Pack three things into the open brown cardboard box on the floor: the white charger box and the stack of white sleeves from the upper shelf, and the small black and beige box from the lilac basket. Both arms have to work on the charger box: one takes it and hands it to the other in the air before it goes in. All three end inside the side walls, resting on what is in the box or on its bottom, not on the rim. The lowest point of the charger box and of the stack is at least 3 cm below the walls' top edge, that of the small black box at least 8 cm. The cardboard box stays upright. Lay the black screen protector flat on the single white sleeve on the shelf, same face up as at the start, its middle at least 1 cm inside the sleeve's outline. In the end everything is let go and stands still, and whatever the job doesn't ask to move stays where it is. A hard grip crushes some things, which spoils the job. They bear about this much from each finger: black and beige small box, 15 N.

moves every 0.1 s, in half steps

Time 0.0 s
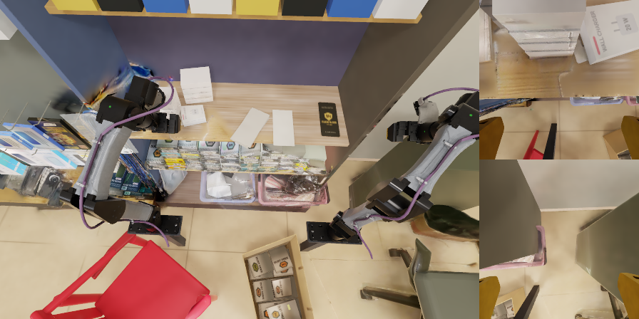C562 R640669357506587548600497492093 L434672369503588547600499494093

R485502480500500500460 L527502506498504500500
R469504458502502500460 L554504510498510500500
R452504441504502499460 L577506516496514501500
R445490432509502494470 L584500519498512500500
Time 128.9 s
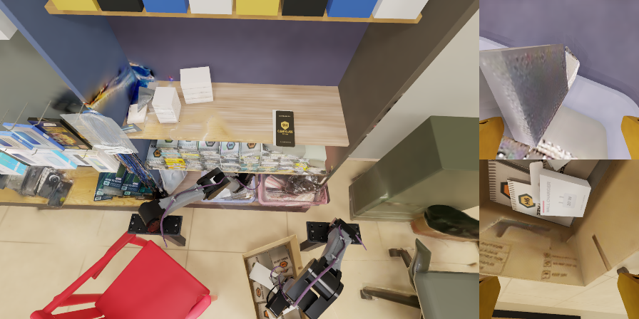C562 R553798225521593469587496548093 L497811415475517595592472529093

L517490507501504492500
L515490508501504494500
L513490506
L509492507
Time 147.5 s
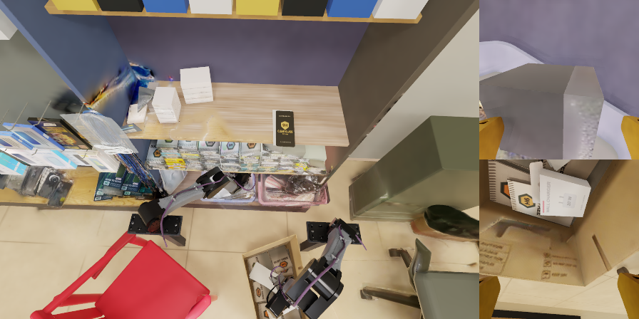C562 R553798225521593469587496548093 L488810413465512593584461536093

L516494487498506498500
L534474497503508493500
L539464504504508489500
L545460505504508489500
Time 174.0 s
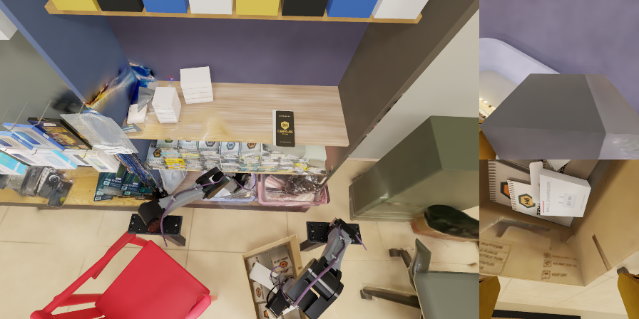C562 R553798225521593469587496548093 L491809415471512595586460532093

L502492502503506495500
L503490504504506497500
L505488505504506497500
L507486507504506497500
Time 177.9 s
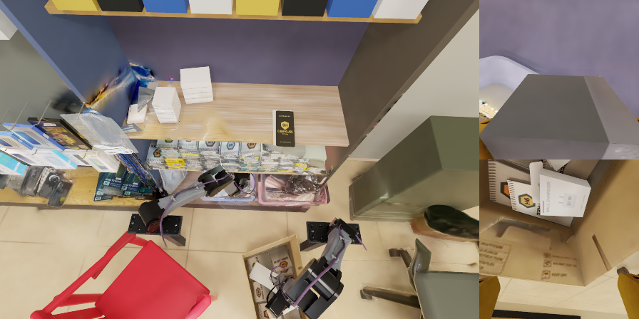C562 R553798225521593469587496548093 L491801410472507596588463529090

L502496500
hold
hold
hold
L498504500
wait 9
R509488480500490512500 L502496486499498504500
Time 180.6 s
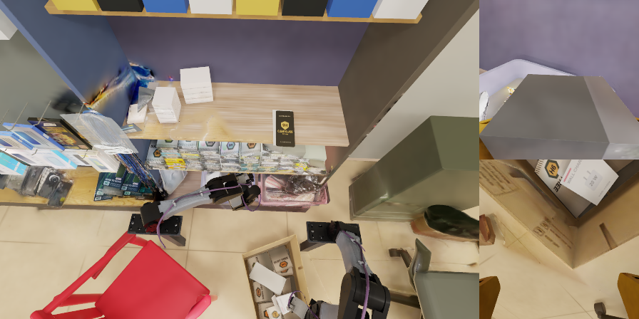C562 R567789209497598478561519577093 L498796384473508596594480528090

R476476475492502511500 L512466446497508509500
R480478477493502509500 L510464446496510511500
R485486482495502507500 L510464448495510509500
R490494489 L510466446492514511500
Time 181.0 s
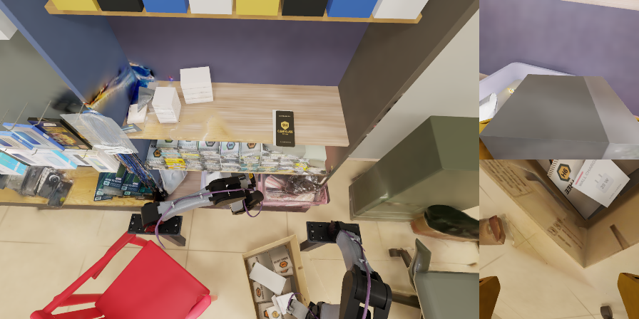C562 R565787207493597476561523576093 L501791376479509597596485522090

R495498497 L511464444490516512500
L514462437483522511500
L519462430478526512500
L518466424472528513500
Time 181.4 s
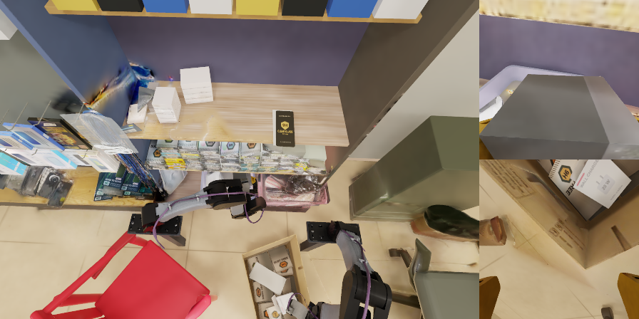C562 R564787207492597476561524576093 L505782366490514598599490512090

L518472422470528513500
L511480417464528514500
L505488414460528516500
L496498434468520515500
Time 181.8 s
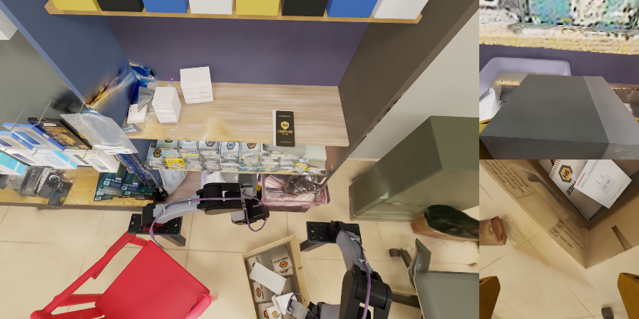C562 R564787207492597476561524576093 L511775353505528596600492497090

L497502432466518515500
L494506426462518518500
L489506433466516517500
L496502424464516518500
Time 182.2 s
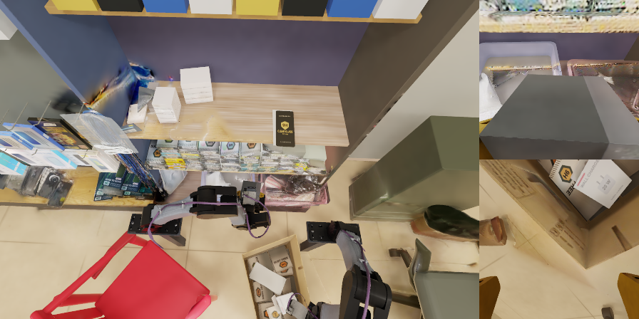C562 R564787207492597476561524576093 L515774343514543589599493488090

L495506420462516518500
L489510431466512517500
L496508424466514517500
L499508419462514516500
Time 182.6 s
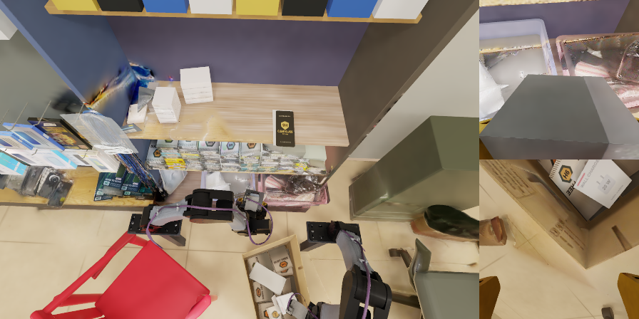C562 R564787207492597476561524576093 L517774332519557580598496479090

L501506427466512515500
L510500420464512514500
L513500415462510514500
L508500422466508514500
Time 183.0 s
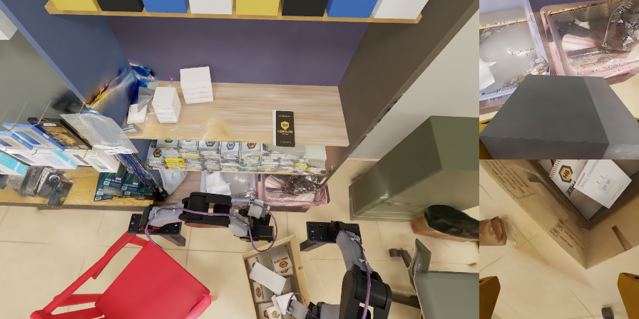C562 R564787207492597476561524576093 L521775320523570568596496472090

L505502416464510514500
L500504413462510516500
L500504423466510515500
L505502416464510516500
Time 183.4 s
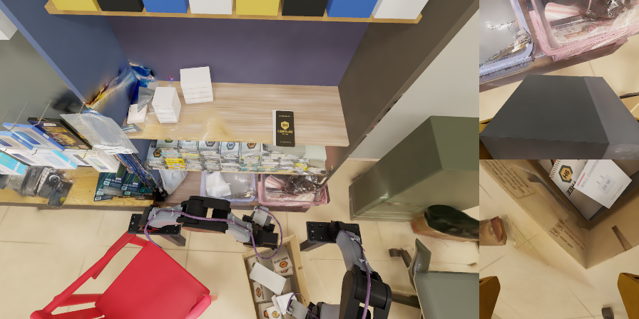C562 R564787207492597476561524576093 L525776308525580554594494466090

L506502412462510516500
L503502418464508516500
L500510413462510518500
L494518410463510520500
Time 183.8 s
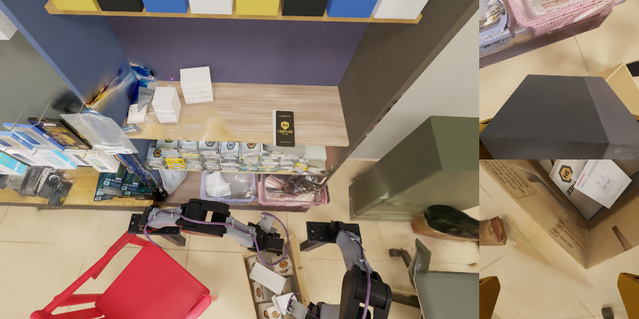C562 R564787207492597476561524576093 L530774295527589538591490461090

L491522418465508522500
L489534415465510522500
L484550411464510526500
L476560423466510530500
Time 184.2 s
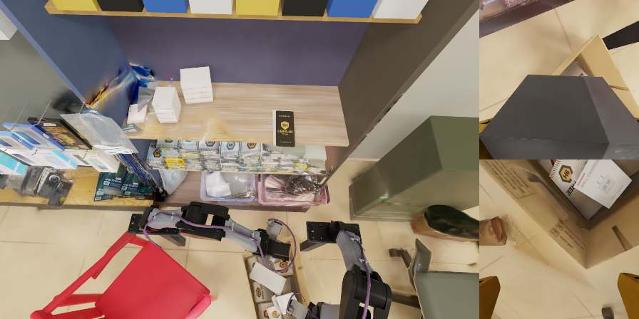C562 R564787207492597476561524576093 L536773283528594521588483456090

L471570420464510530500
L473572417464512530500
L474566423468510527500
L475572419466512528500
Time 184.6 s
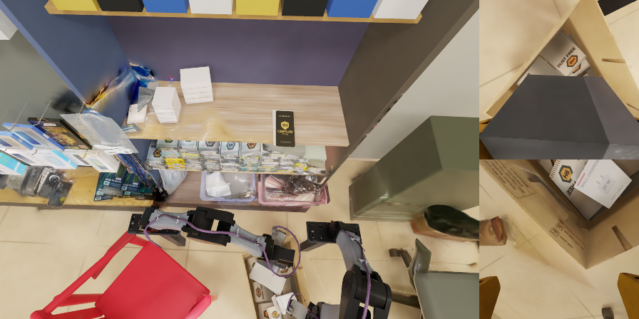C562 R564787207492597476561524576093 L538779272524597505587480454090

L473576417464514528500
L472574425466512528500
L470580424466514528500
L467582422464516528500
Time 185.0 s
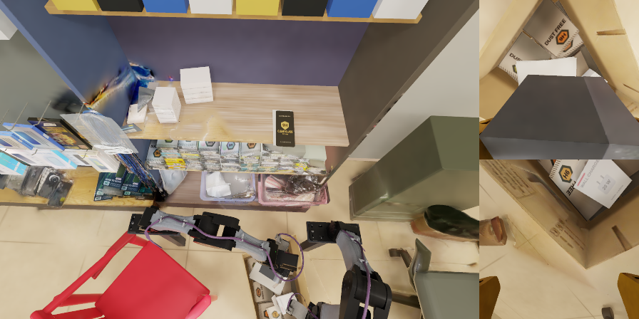C562 R564787207492597476561524576093 L540786261521597489585477453090

L469574430468516525500
L461588447475514524500
L456598464483510523500
L458612476489508520500
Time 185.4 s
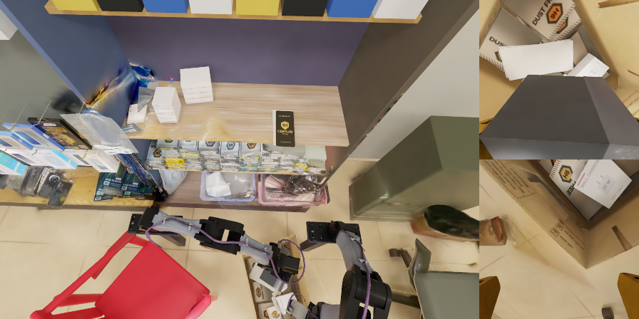C562 R564787207492597476561524576093 L540796255516597479584476451090

L457618485491506518500
L463592486492504515500
L472576486494504511500
L481566485493504507500
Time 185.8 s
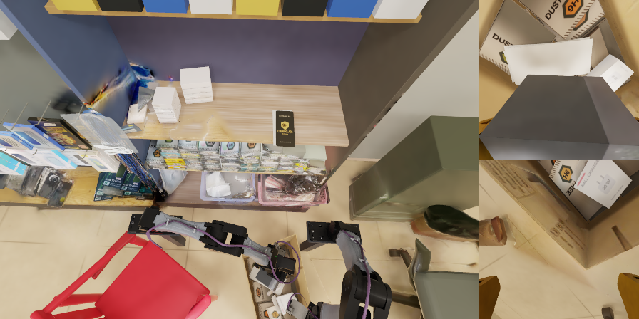C562 R564787207492597476561524576093 L538807255512597479584479451090

L483554484493504507500
L475560486493504509500
L468562487494504511500
L468564487494504511500
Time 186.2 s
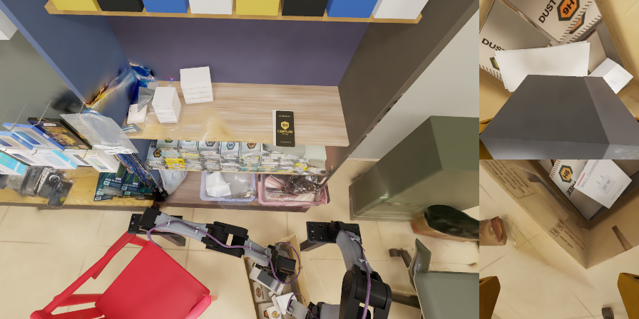C562 R564787207492597476561524576093 L539811255513597478584477451090

L468558489494504511500
L468552487494504511500
L470548487494504511500
L472548486494504511500
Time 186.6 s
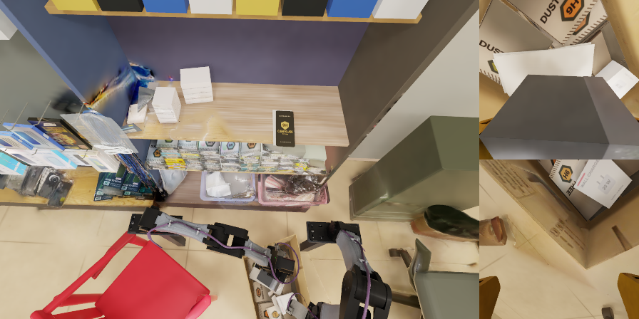C562 R564787207492597476561524576093 L539815255513597478584477451090

L468550489494504511500
L464552490494504513500
L460548490494504513500
L464542490494504513500
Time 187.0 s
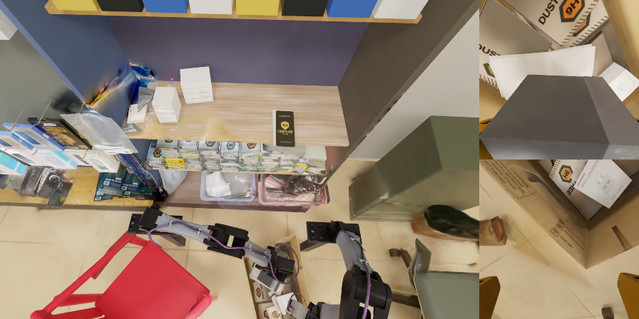C562 R564787207492597476561524576093 L539817255514597478584477451090

L464536490494504513500
L464534490494504513500
L462534490494504513500
L460536492496504513500
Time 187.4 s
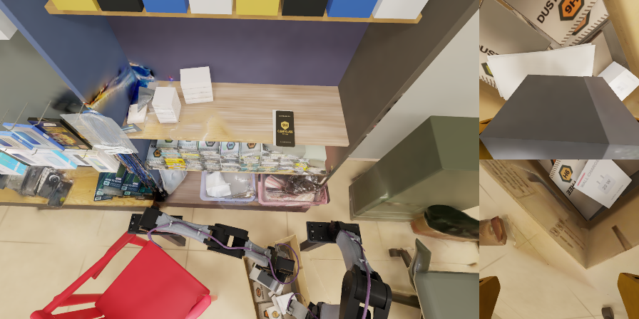C562 R564787207492597476561524576093 L539818254513596477584477450090

L463532494496502513500
L473522494497502509500
L487506496
L499496496
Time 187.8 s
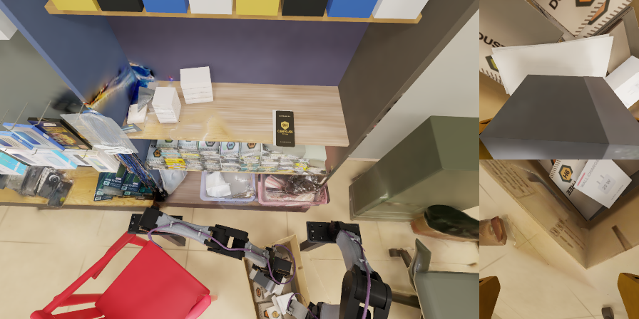C562 R564787207492597476561524576093 L535822253509596475584479450090

L502496500
L502496502
L502496502
L502496502
L502496502
L502496502
L502496502
L502496502
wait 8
L505502503
L509506505
L509508505
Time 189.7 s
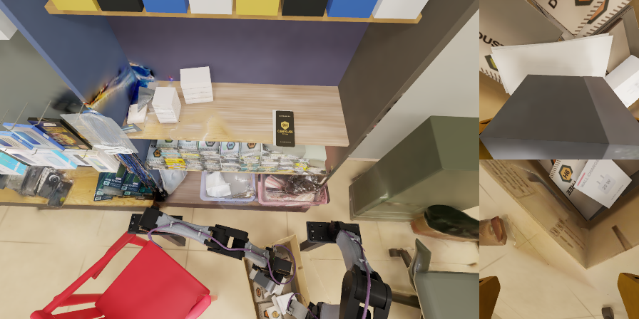C562 R564787207492597476561524576093 L536822253509596475584479450090

L513512504
L505524507
L496532511
L486544514503500508500
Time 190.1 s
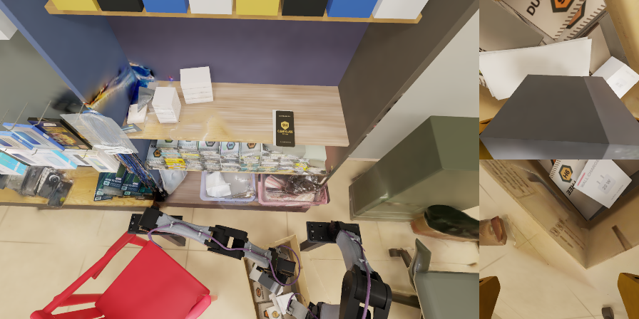C562 R564787207492597476561524576093 L540820251513596474583475449090

L483548519504500510500
L485544519504500510500
L483540519503498508500
L482538517503498508500
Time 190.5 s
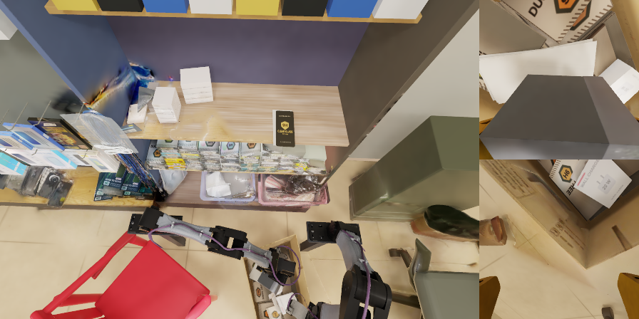C562 R564787207492597476561524576093 L541822252511596474583477449090

L482540517501498508500
L482542517503498506500
L480544517503498506500
L480542515503498506500
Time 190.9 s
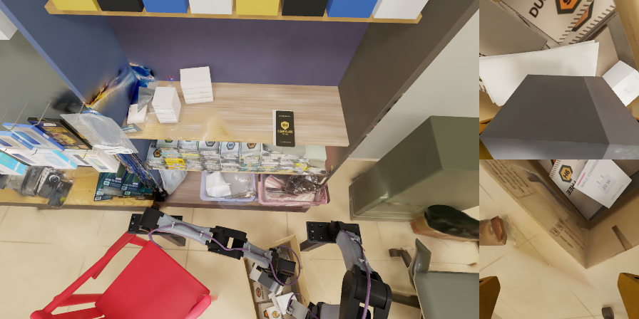C562 R564787207492597476561524576093 L540824252511596474583477449090

L482544515501498506500
L484544515501498506500
L486542514
L484540515501498506500
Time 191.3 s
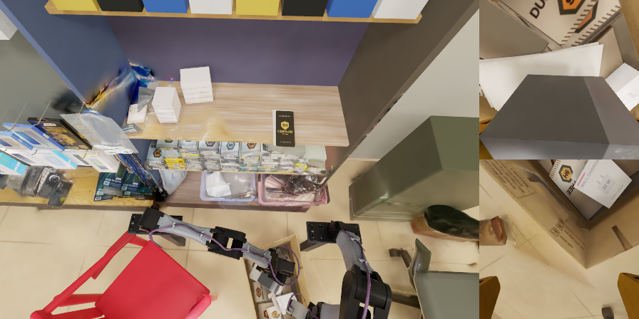C562 R564787207492597476561524576093 L541826252511596474583477449090

L482540515503498506500
L482540515503498506500
L482540515501498506500
L482540515501498506500
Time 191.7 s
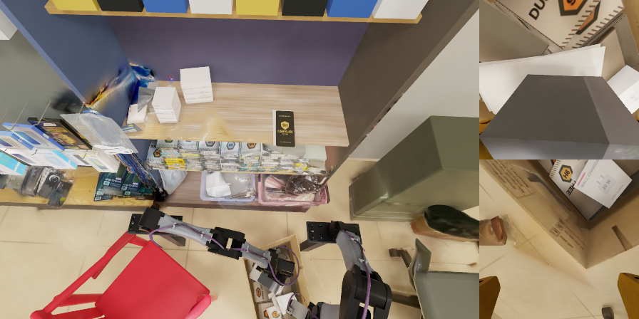C562 R564787207492597476561524576093 L541828252511596474583477449090

L482536515503498506500
L482534515503498506500
L482530515501498506500
L482528515501498506500
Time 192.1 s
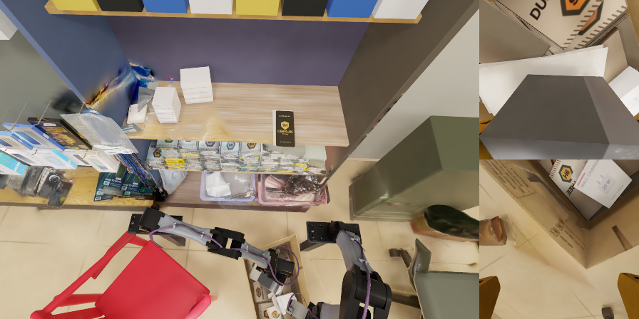C562 R564787207492597476561524576093 L540829252511596474583477449090

L482528515501498506500
L482528515501498506500
L484526513501498506500
L500500500500500500500
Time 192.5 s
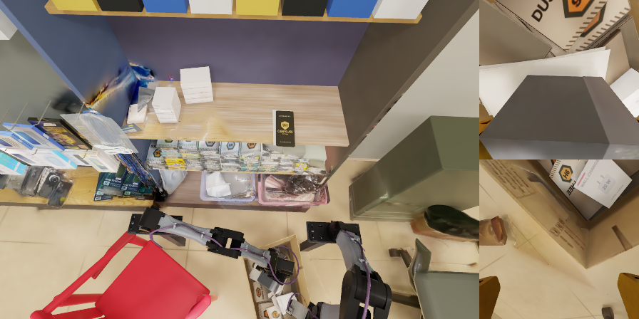C562 R564787207492597476561524576093 L540830252511596474583477450090

L500500500
hold
hold
hold
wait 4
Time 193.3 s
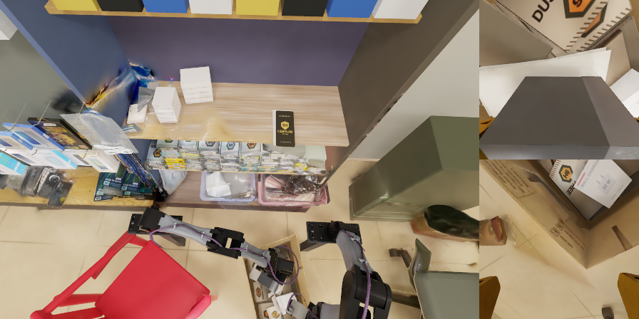C562 R564787207492597476561524576093 L540830252511596474583477450089

hold
hold
L500496498
L500496498
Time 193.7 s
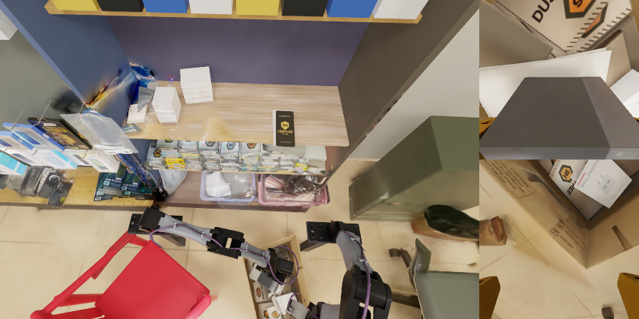C562 R564787207492597476561524576093 L540831252511596474583476450089

L500496498500500502504
L500496498
L500496498
L504494497
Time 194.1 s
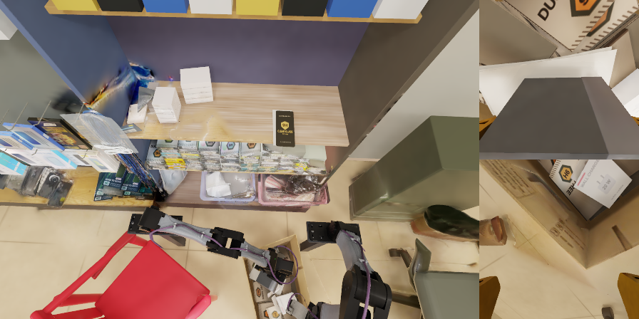C562 R564787207492597476561524576093 L539831253509596474584478450092

L508494497
L510494496
L508484499
L507474503
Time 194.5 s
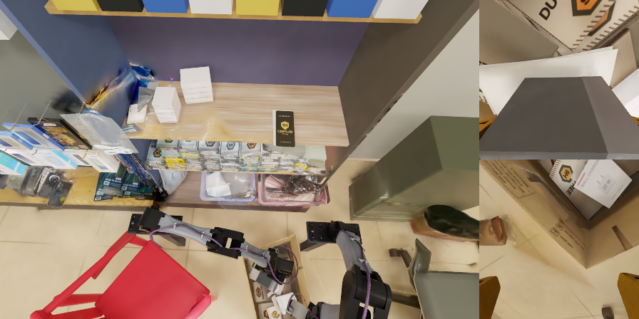C562 R564787207492597476561524576093 L538831253508596475584480449092

L505464505
L515448506497500492500
L531436503496500486500
L541428504496500485500
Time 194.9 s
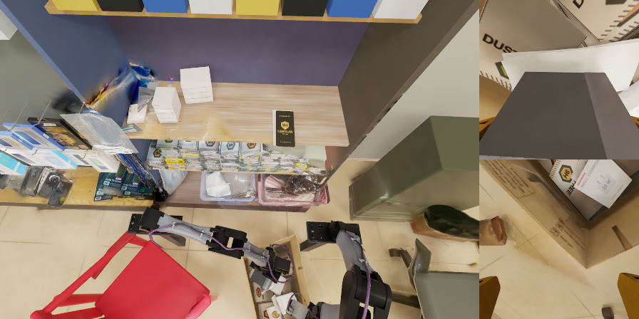C562 R564787207492597476561524576093 L532829255502597476585486449093

L549420502495500481500
L549418500495500481500
L544408499495500483500
L544398497496500485500
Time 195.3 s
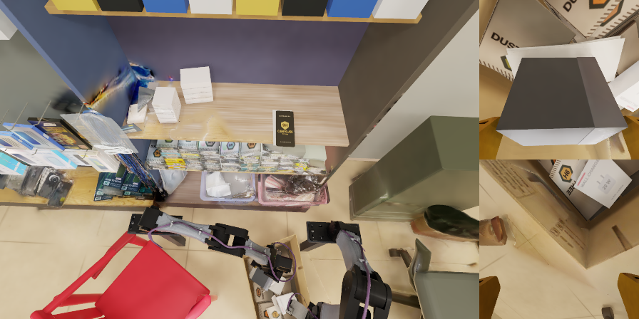C562 R564787207492597476561524576093 L533820256504597476585484449093

L543392493496500485500
L545388487496500486500
L540394486496500486500
L528402485497500492500
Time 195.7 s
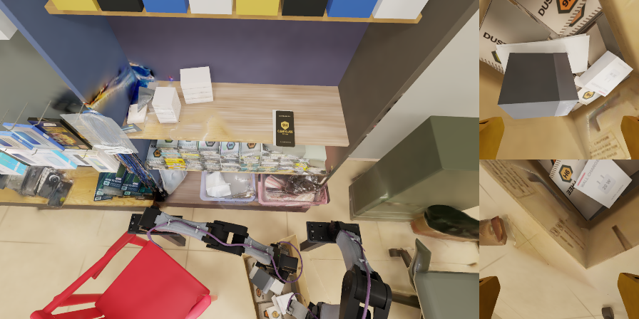C562 R564787207492597476561524576093 L539807254509596474583478449093

L511432490
L503458495
L500476498
L500480498
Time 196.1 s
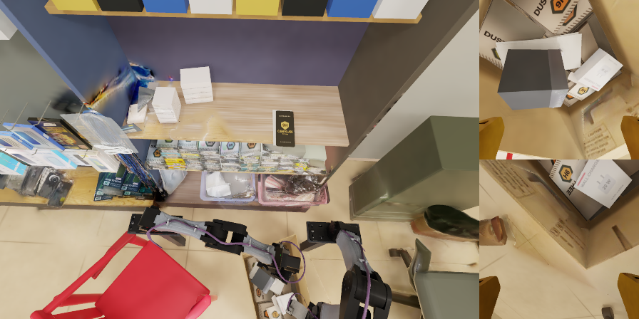C562 R564787207492597476561524576093 L540802254509596475583478449093

L502480498
L506478497
L512478496
L512482496
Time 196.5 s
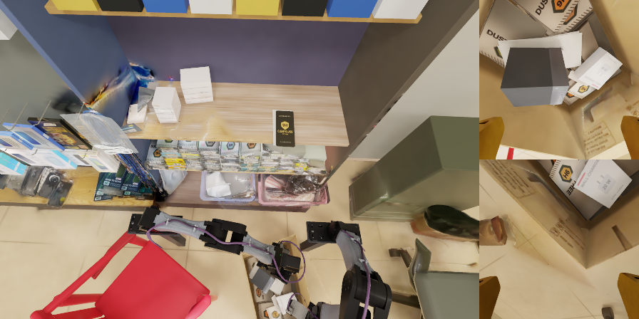C562 R564787207492597476561524576093 L540800254509596474583478449093

L508492497
hold
L500504498
L500504498
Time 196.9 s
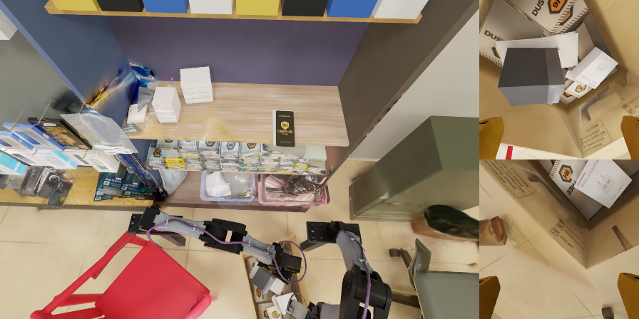C562 R564787207492597476561524576093 L541799254510596474583478449093

L500504498
L500504500
L500504498
L500504498
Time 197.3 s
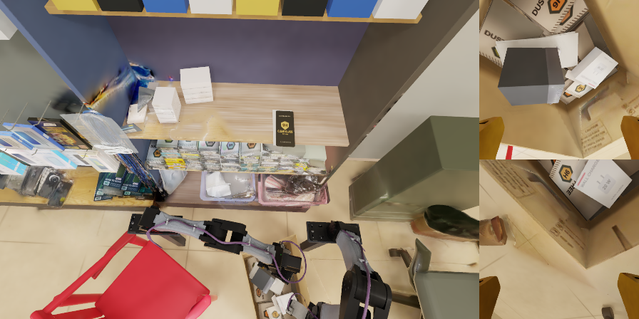C562 R564787207492597476561524576093 L541799254510596474583477449093

L500504498
L500504500
L500504500
L500504500
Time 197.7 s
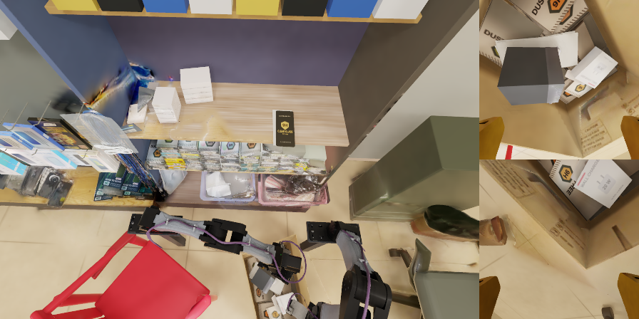C562 R564787207492597476561524576093 L541799254510596474583477449093

L500504500
hold
L500504500
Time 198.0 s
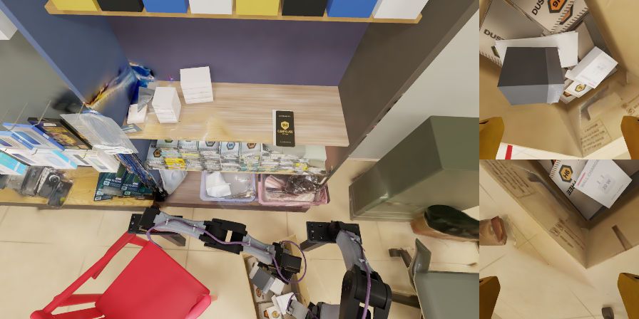C562 R564787207492597476561524576093 L541799254510596474583477450093

L500504500
L500504500
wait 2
L498504500
hold
L498504500
L498504502
L498504502
L498504500
L498504500
done
